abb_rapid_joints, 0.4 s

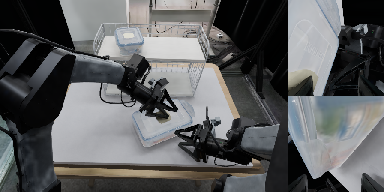R joints -25 77 15 -23 -68 10, 193 -148 47, 43 83 -37, -23 -29 -93, 61. L joints -32 113 73 -29 62 -24, 266 -109 100, -32 -84 -44, -14 -42 90, 53. Camera -72 -27 565, 66 1 -75, 1 -100 0
T_ROB_R: MoveAbsJ [-25.2,76.7,14.7,-22.8,-68.3,9.6], vmax, fine, tool0;
T_ROB_R: g_MoveTo 61.2;
T_ROB_L: MoveAbsJ [-31.6,113.2,73.0,-28.7,61.8,-24.3], vmax, fine, tool0;
T_ROB_L: g_MoveTo 52.9;

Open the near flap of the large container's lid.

T_ROB_R: MoveAbsJ [-25.5,74.8,16.5,-24.2,-67.7,8.8], vmax, fine, tool0;
T_ROB_R: g_MoveTo 60.5;
T_ROB_L: MoveAbsJ [-31.9,114.4,71.2,-29.1,57.0,-24.5], vmax, fine, tool0;
T_ROB_L: g_MoveTo 53.5;
